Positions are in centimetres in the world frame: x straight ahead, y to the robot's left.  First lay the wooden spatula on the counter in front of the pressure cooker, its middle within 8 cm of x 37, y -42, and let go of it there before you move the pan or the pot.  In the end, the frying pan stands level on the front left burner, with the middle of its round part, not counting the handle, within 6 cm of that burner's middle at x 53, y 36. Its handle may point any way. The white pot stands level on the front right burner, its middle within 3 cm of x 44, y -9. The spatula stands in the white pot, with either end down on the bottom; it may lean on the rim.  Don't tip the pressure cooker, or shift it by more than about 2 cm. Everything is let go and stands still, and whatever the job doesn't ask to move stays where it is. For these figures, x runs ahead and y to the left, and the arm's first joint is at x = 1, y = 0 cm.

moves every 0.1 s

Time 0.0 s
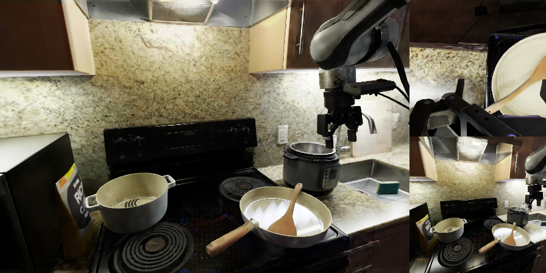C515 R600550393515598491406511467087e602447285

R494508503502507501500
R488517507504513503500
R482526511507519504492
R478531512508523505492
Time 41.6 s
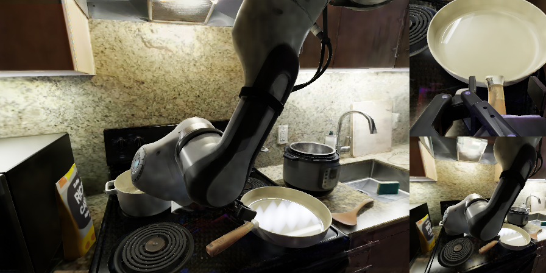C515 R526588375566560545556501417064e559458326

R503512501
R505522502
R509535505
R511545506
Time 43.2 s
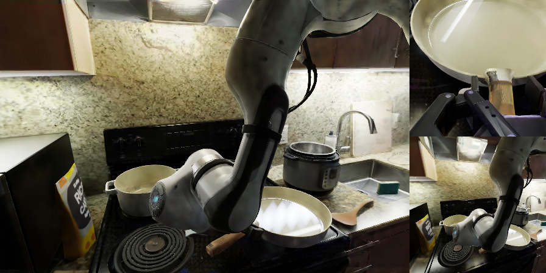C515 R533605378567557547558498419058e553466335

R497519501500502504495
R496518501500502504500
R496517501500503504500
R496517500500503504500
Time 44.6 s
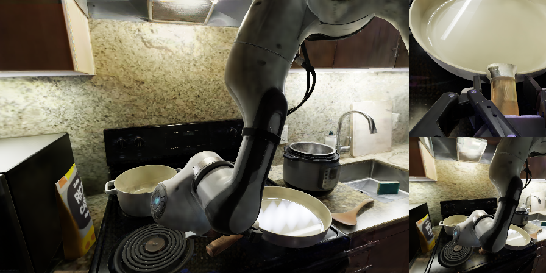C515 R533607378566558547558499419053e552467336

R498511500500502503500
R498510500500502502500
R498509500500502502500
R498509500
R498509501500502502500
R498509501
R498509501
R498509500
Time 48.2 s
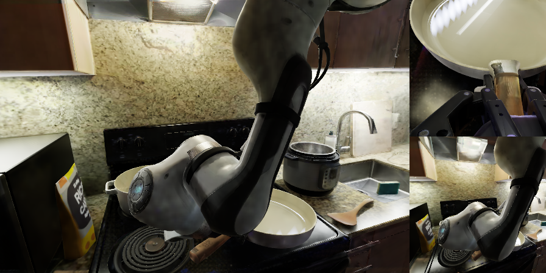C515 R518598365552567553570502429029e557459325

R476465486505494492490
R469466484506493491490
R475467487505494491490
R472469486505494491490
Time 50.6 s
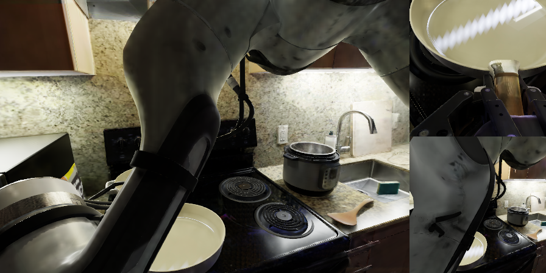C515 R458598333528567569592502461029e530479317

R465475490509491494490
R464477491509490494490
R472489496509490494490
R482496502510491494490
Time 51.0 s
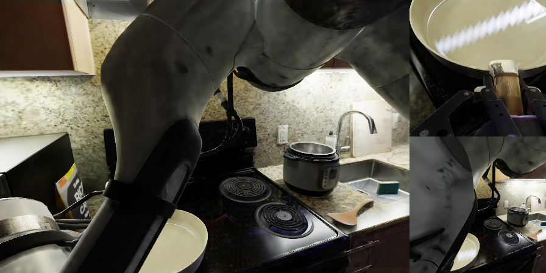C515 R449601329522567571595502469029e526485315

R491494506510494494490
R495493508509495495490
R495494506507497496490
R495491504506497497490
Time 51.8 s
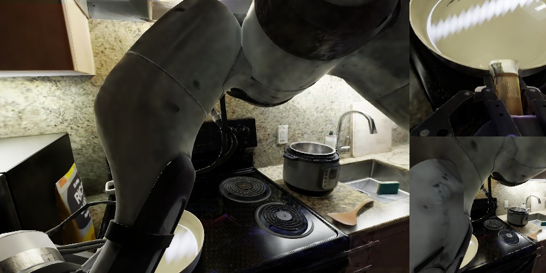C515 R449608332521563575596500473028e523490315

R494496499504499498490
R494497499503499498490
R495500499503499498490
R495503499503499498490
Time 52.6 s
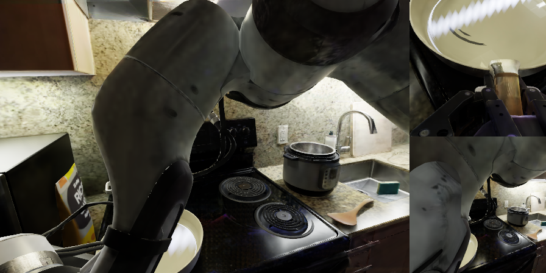C515 R448608333521562576596501473028e522491314

R497504498503499498490
R497504497502499498490
R497504497502499498490
R497504497502499498490
R497504497502499498490
R497504497502499498490
R497504497502499498490
R497503497502499498490
R498503497
R498502498
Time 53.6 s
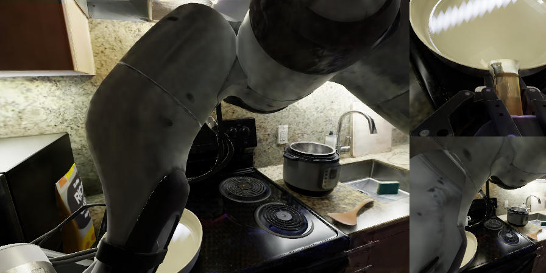C515 R448609333522560577596501473028e521493312

R498502498
R498501498
R498501498
R499501498
R499501498
R499501498
R499501498
R499501498
R499501498
R499501498
R499501498499499499530
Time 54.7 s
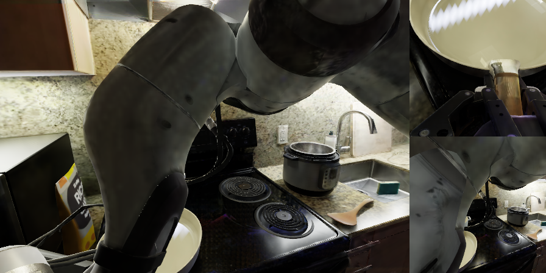C515 R447609332522560577596500473028e521493312

R499501498499499500530
R500501499499499500530
R501500499499500500522
R500497499500500501512
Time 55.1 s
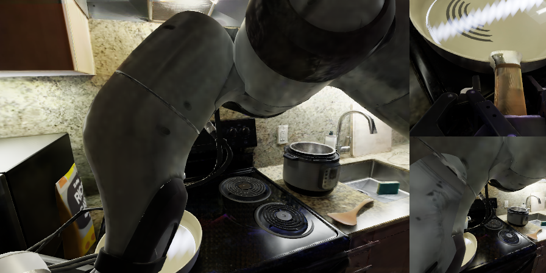C515 R447611332521560577597499474057e520494312

R499494500
R500494500
R500494500
R500494500
R501494500
R501494500
R501494500
R501494500
R501494500
R501494500
R501494500
R501494500
R501495500
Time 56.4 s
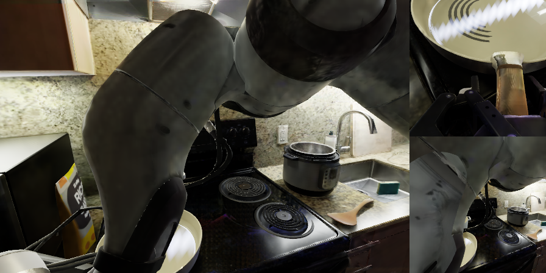C515 R447610332521560578597500474058e520494312

R502496500
R503498499
R504500499
R504501499
R505501499
R505501499
R505501499
R505501499
R505501499
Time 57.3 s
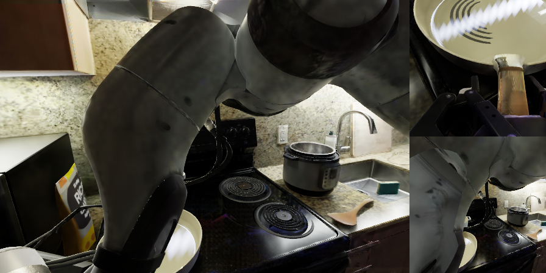C515 R446609332521560578597500474058e521494312

R504500499
R503500499
R502499500
R502499500
R502499500
R502499500
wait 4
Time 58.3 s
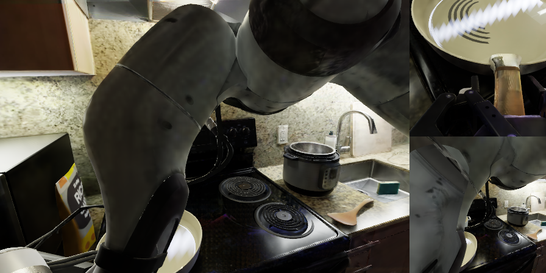C515 R447609332521560578597500474058e521493312

hold
hold
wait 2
R499490497498500500500
R498478492497500500500
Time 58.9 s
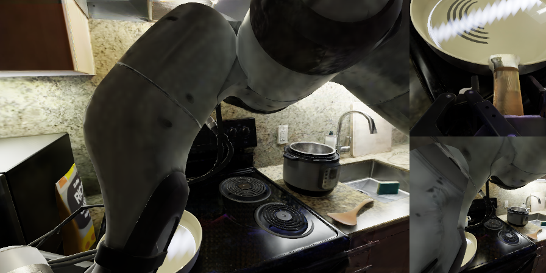C515 R447609332521560577596500473058e521492312

R496458486494500501500
R495441480492499501500
R499435496488499502500
R505435514485500504500
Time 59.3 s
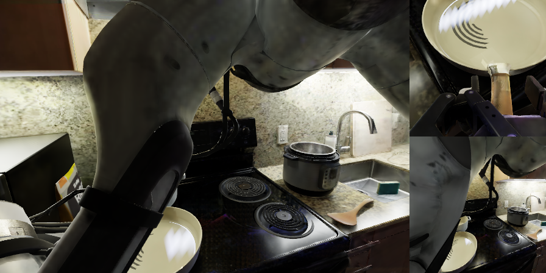C515 R445594327520567571596502471058e527483312

R511454535484500504500
R516473548485500504500
R518488551487500503500
R515498533491499501500
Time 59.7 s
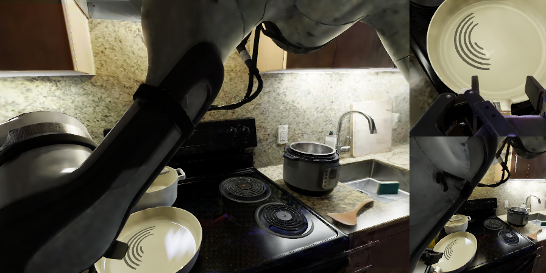C515 R448584342517578561594504467058e538471320

R513499528491498501500
R511498526491498502500
R511495533490499504500
R509493527492498502500
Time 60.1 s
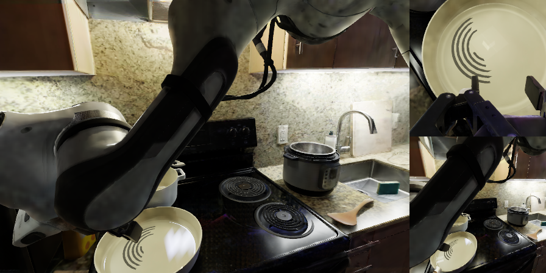C515 R451585351515583553593506465058e544467324

R510492531492499503500
R510493532491499503500
R510493536490499504500
R508494528492498503500
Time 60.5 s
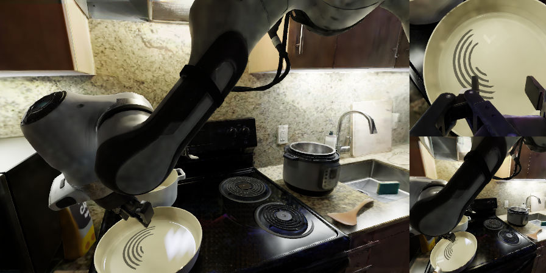C515 R454584362512588546592508462058e550464328

R508494530492498503500
R508495531492498504500
R509494536491498504500
R507495528493498503500
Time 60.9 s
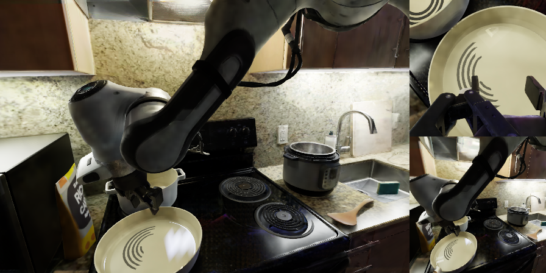C515 R457583373508592538591510459058e555463331

R507495531493498503500
R507495532492498504500
R508495537490499505500
R506496529493498504500
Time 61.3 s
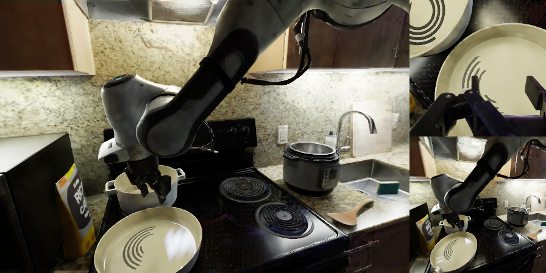C515 R460581383503595531589511455058e559462335

R507496532493498504495
R506496532492498505495
R506495537491499506500
R503496529493498504500
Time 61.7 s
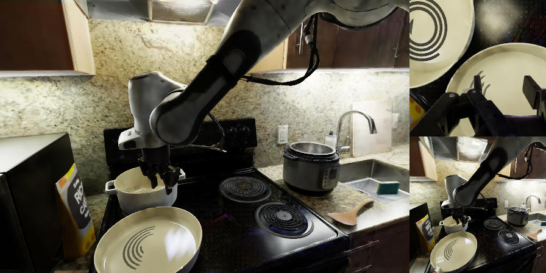C515 R464581394498597524586513451053e562462338

R502495532493498504500
R499495531492498505500
R497496531492498506500
R496498531492498506500
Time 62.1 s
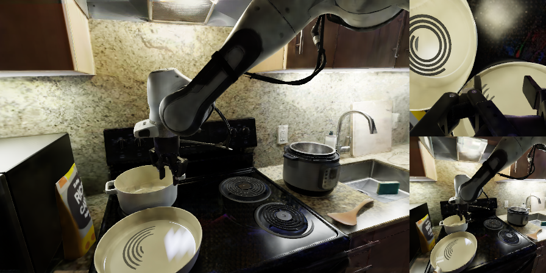C515 R467578403494598519584515448053e566462341

R494501527493497505500
R491503521493497504500
R489504516494496504500
R488504513494496504500
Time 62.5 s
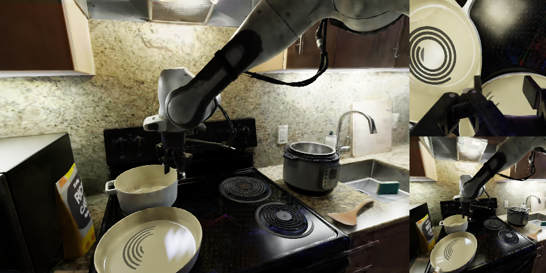C515 R469577410491598515582516446053e568463344

R488504512495496503500
R489503511495496503500
R489503511495496503500
R489503511495496503500
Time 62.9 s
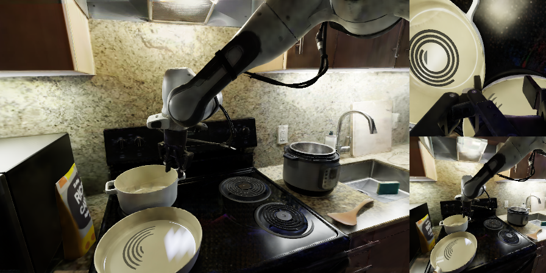C515 R470577413488599513582517445053e568464345

R489503509496496502500
R489504506496495502500
R488504503497495501500
R488504502497495501500
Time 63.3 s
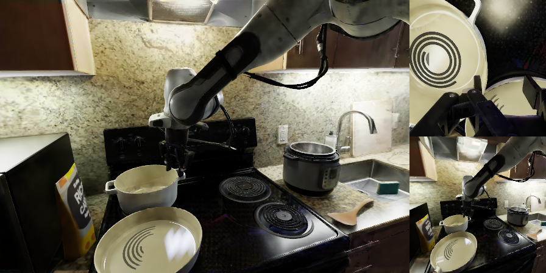C515 R470577415487598512581517444053e569465346

R488504502497495501500
R489504502497495501500
R489504502497495501500
R489504502497495501500
R489503502497495501500
R489503502497495501500
R491503502497496500500
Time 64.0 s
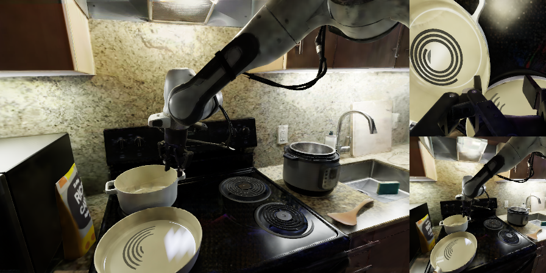C515 R468577415486598511582518446053e569465347

R493503501498497500500
R494503501498497500500
R495502500498497499500
R495502500498497499500
R495502500498497499500
R495502501498497499500
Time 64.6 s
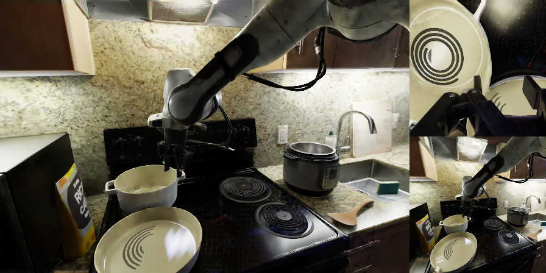C515 R468578415486598511582518446053e568466348

R495502501498497499500
R497502501
R498502500
hold
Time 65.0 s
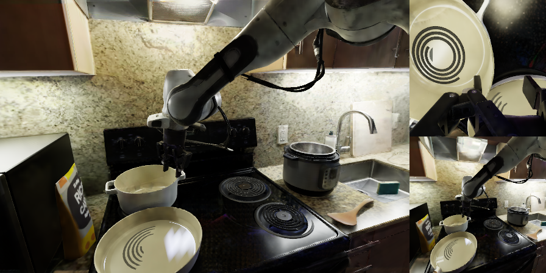C515 R467578415485598510583518446053e568466348

hold
hold
R498510502
R496518505
R494532507499499500494
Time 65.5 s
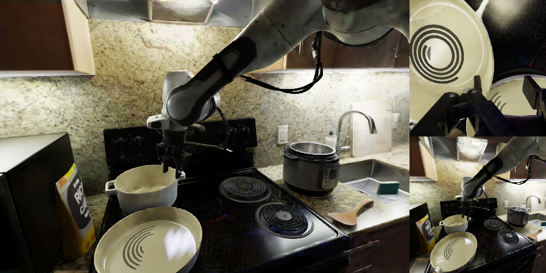C515 R467580415486599508583516447052e568468350

R493543509500499499494
R492543510501499500495
R489543511
R488538510503500501500
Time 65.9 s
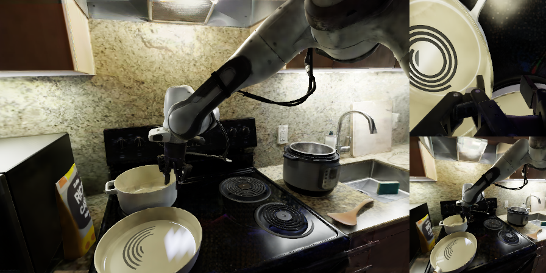C515 R467592416487599505584514447047e566474355

R488533510504500501500
R489527509504501500500
R490522508504501500494
R490518508504502500494
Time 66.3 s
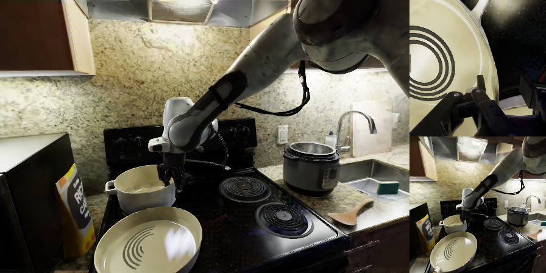C515 R465600416487599505584514448043e563479358

R491514507505502501500
R492512507505502501500
R493512507505502501495
R493512506504502501495
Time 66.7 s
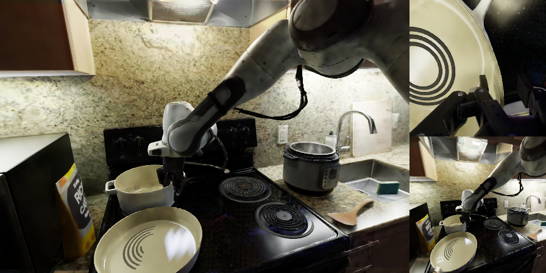C515 R465603417487599505584514448038e562481359

R493512506504501501500
R493510506504501500500
R494507506504501500500
R494504506504501500500
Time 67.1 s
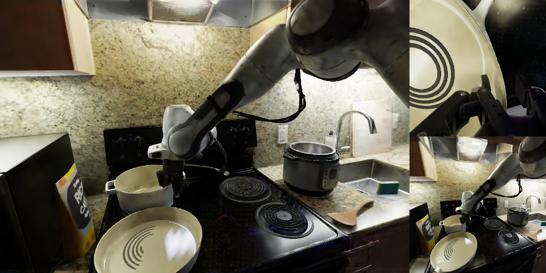C515 R464605417487599505584514448035e561482360

R494503505504502500500
R495502505504501500500
R496502505504501500500
R496503505504501500500
R496503504504501500500
R496503504504501500500
R496503504504501500500
R496503504504501500500
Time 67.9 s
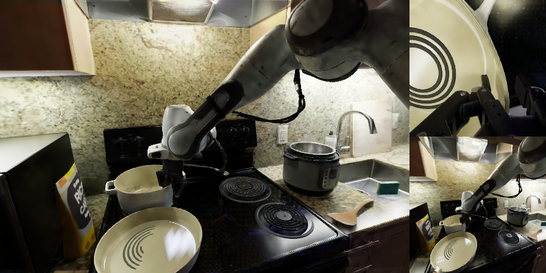C515 R464605417486599505584514448035e561483360

R496502504504501500500
R496502503504501500500
R497501502
R498501503
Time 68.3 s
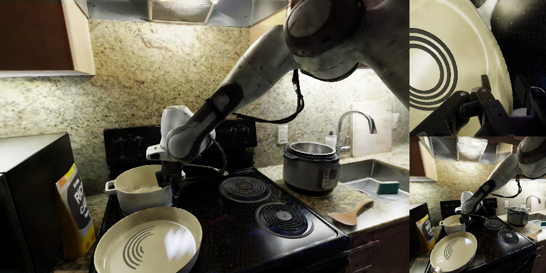C515 R463606418487599508584515448035e560483360

R499500503
R499500503
R499500503
R499500502
R499500502
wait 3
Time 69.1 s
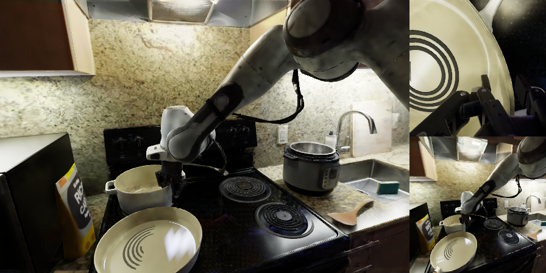C515 R463606418487599509584516448035e560483360

hold
hold
hold
hold
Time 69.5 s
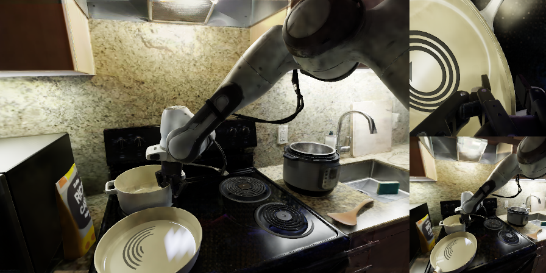C515 R463606419487599509584516448035e560483360

hold
R500500500500500500464
R500500500500500500464
R500500499500500500467
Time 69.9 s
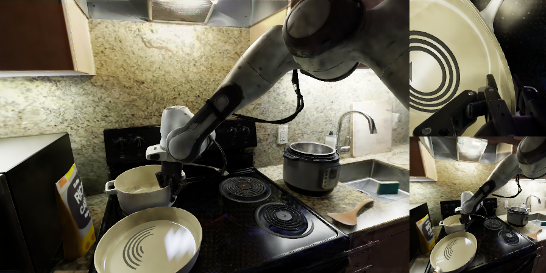C515 R463606419487599509584516448017e560483360

R500500499499500500478
R500500499499500500488
R500500500500500500493
R500500500500500500493
R500500500500500500493
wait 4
R498490499500503500493
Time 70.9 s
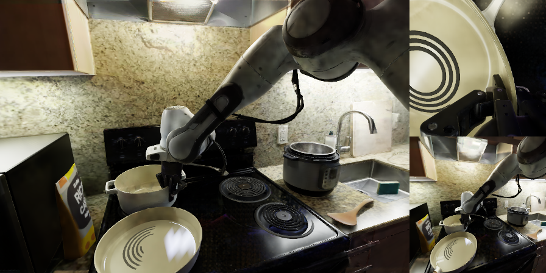C515 R463606419487599509583516447007e559483360

R496481498500505500493
R493464496500509500493
R491446495500512500493
R505439497500517500493
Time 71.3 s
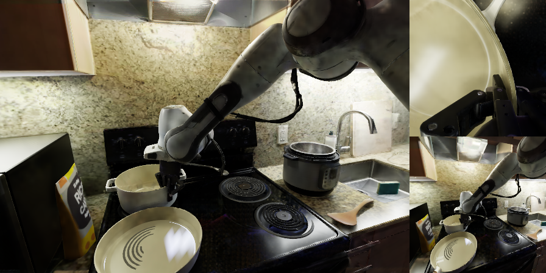C515 R462604417488599509579515440007e559482358

R520435500501521500493
R524443502501517500493
R539456500501517500493
R549467498501517500493
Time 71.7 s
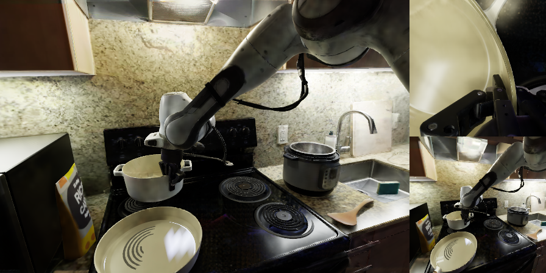C515 R466595419490599511567515427007e561475354

R555474497501518500493
R558476496501519501493
R557474494502520502493
R554473492503520502493
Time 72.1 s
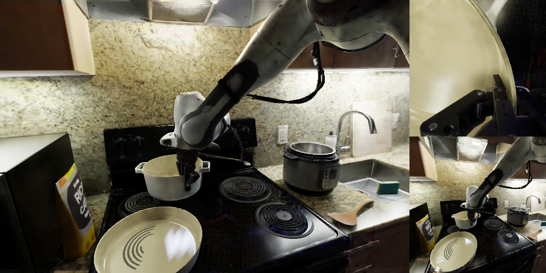C515 R481596419494599511553513416007e566469351

R553472488503520502493
R552472484503520502493
R551472482503519502493
R551472480504519502493
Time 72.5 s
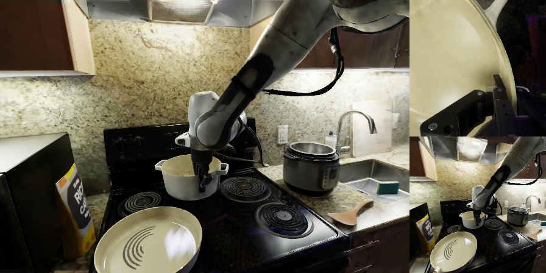C515 R495596415496599512535513407007e570463345

R552473478504519502493
R549473478504518502493
R549474475504518502493
R549474473504518501493
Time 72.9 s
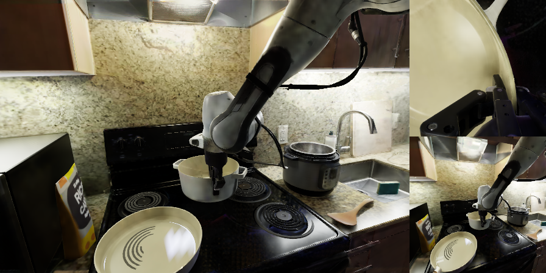C515 R507595409499599513518513403007e574457338

R545474475504517501493
R546475474504517501493
R547475475504518501493
R545476477505517501493
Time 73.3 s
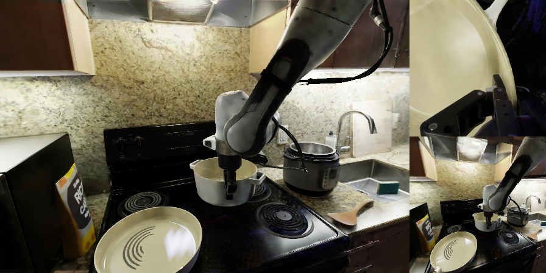C515 R518595402501599512502512401007e577453330

R547476477505517501493
R549477477505518501493
R546477479505517501493
R549477479505518501493
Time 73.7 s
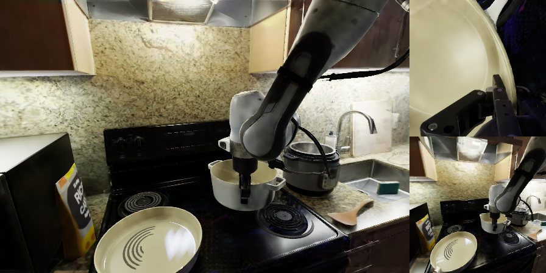C515 R530595395504599512485512402007e580450323

R550478479505518501493
R548478481505517500493
R549483482505518500493
R549488482505519500493
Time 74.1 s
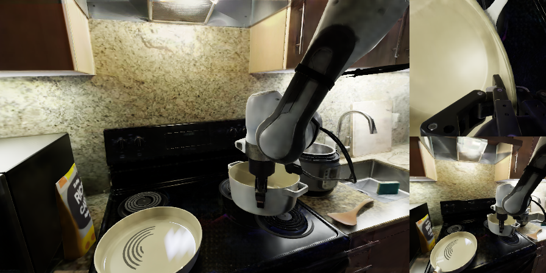C515 R542595389506599511469512406007e583448316

R539489487505516500493
R529497492505512500493
R520504497505509500493
R512508502505506500493
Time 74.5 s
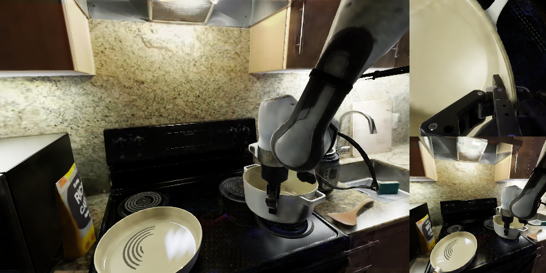C515 R549598385507599511457513411007e584447314

R508511504505504500493
R504507504504503500493
R503506503503502500493
R503504502
